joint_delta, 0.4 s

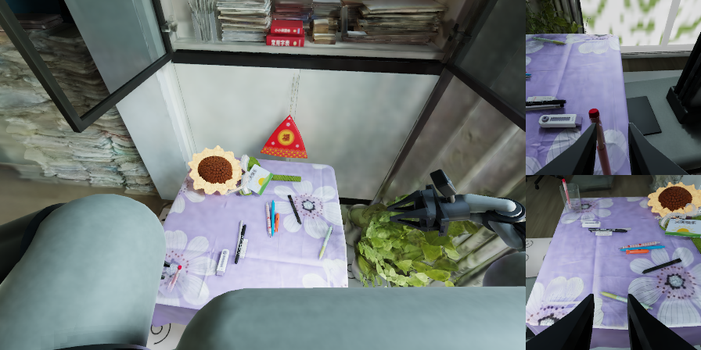R joints 34 58 33 -118 36 -3 -85, 386 -252 227, 15 91 -38, 99 -16 0, 26. L joints 3 77 -31 -80 47 -57 -89, 285 291 149, -16 -93 -34, -99 17 0, 25. Torso joints 480. Base. Camera 63 62 692, 70 -1 -72, -1 -100 0

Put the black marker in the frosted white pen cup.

L463495535499399462495501
